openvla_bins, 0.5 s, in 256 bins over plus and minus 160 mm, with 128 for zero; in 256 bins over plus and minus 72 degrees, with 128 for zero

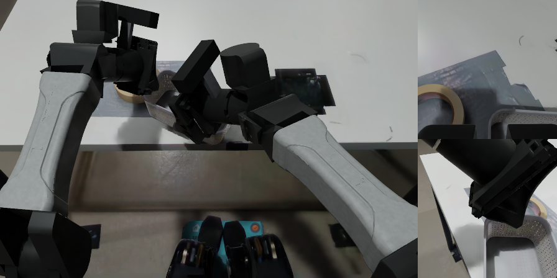R -45 -38 671, -76 -11 64, 48 -76 44, 48. L -114 -107 724, 41 -17 89, 88 31 -35, 3. Camera 611, -2 -58 -81

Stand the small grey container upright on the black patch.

128 128 127 128 127 128 0 128 128 127 128 128 128 0
